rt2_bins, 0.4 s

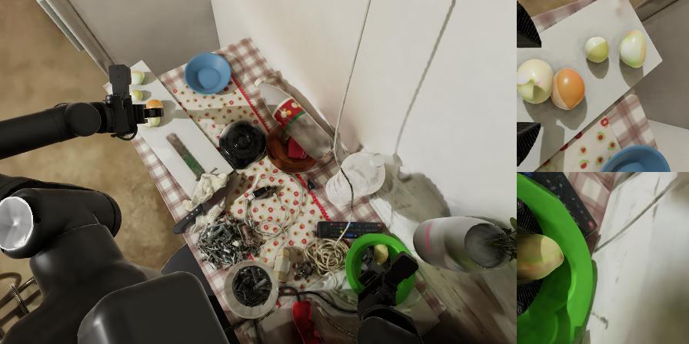R 508 -165 29, 57 21 -80, 29 -96 -4, 43. L 161 611 102, 24 40 -88, 85 -53 0, 79. Camera 194 23 1063, 15 22 -96, 82 -57 0

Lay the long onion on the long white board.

0 127 128 134 131 125 131 255 129 121 131 121 127 127 25
